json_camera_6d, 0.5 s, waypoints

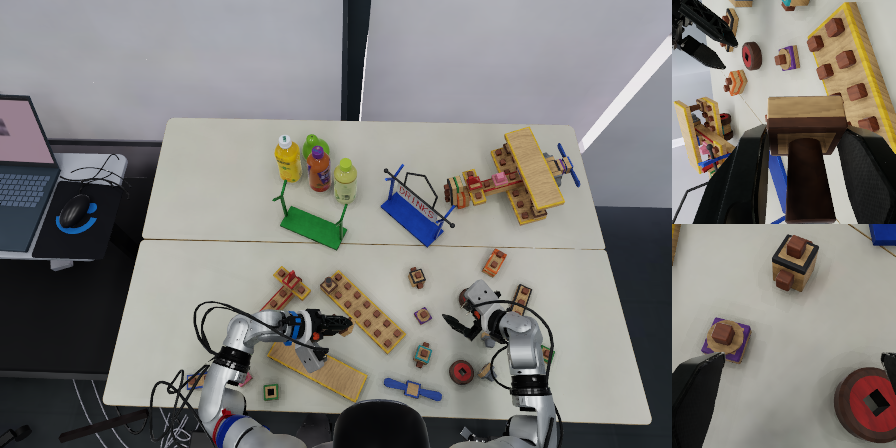R 273 178 991, -52 -19 83, 72 -62 30, 81. L 17 213 922, 86 12 50, -50 46 74, 31. Camera 1048, -2 -44 -90
{"right": {"position": [0.273, 0.178, 0.991], "rotation": [-0.461, -0.759, -0.460, 0.723, -0.622, 0.302], "gripper": 0.081}, "left": {"position": [0.017, 0.213, 0.922], "rotation": [0.142, 0.882, -0.449, -0.497, 0.456, 0.738], "gripper": 0.031}}

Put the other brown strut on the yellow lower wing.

{"right": {"position": [0.273, 0.178, 0.991], "rotation": [-0.461, -0.758, -0.461, 0.722, -0.623, 0.302], "gripper": 0.081}, "left": {"position": [0.063, 0.227, 0.933], "rotation": [-0.184, 0.970, -0.156, -0.737, -0.032, 0.675], "gripper": 0.016}}
